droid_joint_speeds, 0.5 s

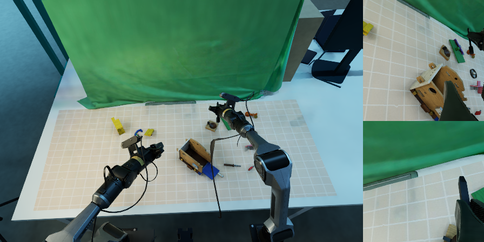R joints 15 120 -89 -7 12 35, 566 -151 128, 76 17 -62, -7 -94 -34, 7. L joints -32 60 -43 -2 17 -43, 298 137 242, 74 -41 -53, -1 -80 61, 33. Camera -112 33 1027, 56 0 -83, -2 -100 -2

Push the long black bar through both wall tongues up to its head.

[0.13, -0.16, 0.14, 0.26, -0.14, -0.07, 1.00, -0.14, 0.01, 0.11, 0.04, -0.29, -0.34, 0.66]
